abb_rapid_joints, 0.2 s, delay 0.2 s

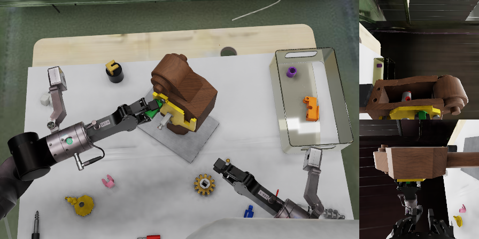R joints -29 40 -33 -108 102 7 25, 269 -25 199, 63 77 -6, -5 -3 -100, 20. L joints -8 51 41 -84 -114 40 -36, 387 112 232, 39 -92 1, 0 1 100, 12. Camera 112 64 964, 32 -1 -95, -3 -100 0
T_ROB_R: MoveAbsJ [-28.8,39.8,-32.6,-107.9,101.7,6.5,24.6], vmax, fine, tool0;
T_ROB_R: g_MoveTo 20.3;
T_ROB_L: MoveAbsJ [-8.1,50.8,41.0,-84.3,-114.4,40.1,-36.4], vmax, fine, tool0;
T_ROB_L: g_MoveTo 11.9;

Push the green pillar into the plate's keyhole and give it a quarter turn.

T_ROB_R: g_MoveTo 21.4;
T_ROB_L: MoveAbsJ [-7.8,52.7,40.6,-87.5,-111.4,36.5,-34.5], vmax, fine, tool0;
T_ROB_L: g_MoveTo 0.0;
